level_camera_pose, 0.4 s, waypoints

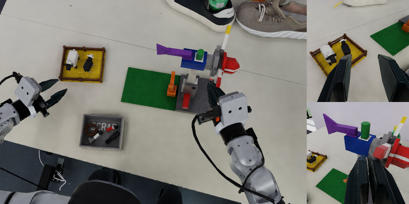R 126 659 237, -30 17 94, 95 -2 31, 2. L -251 807 289, 67 35 65, 70 -1 -72, 33. Camera 947, 0 96 29, 100 0 0
R531665309470517594595498531002 L437702322567535565570499428033

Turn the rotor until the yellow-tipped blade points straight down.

R534657317472519594596500528003 L437702322568535565570499428034
